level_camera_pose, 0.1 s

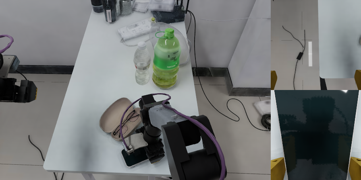R 20 790 350, -16 99 -6, -40 -1 92, 74. L -374 504 403, 1 88 47, 100 2 -6, 93. Camera 806, -2 78 63, 100 3 0
R505698337484599494460499592074 L407626351501588547600502494093

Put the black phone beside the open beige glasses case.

R505697337484599493461500592069
